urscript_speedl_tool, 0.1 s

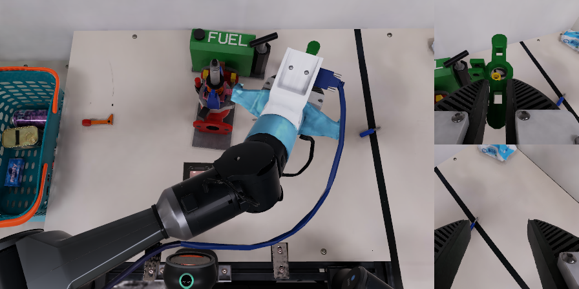R 414 444 109, 38 73 57, 79 6 -61, 58. L 133 458 241, 40 52 75, 90 -9 -42, 18. Camera 709, -1 96 28, 100 1 0

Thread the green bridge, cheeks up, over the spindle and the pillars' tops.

speedl(in_tool([-0.100, -0.078, 0.017, 0.34, -0.22, 0.21]), a=5) # right
rq_move(96) # right
speedl(in_tool([0.051, -0.114, -0.080, 0.11, 0.02, -0.11]), a=5) # left
rq_move(255) # left
